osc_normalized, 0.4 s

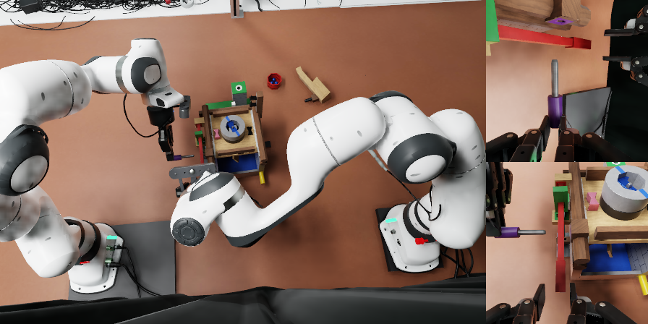R 146 146 196, 58 2 -82, 6 -100 2, 33. L 239 247 189, -68 -4 -73, -73 -5 68, 16. Camera -165 28 1171, 35 -1 -94, -6 -100 -1

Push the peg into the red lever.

[-0.003, -0.003, -0.003, 0.000, 0.000, 0.000, 0.27, 0.001, -0.066, 0.001, 0.002, 0.007, -0.003, 1.00]
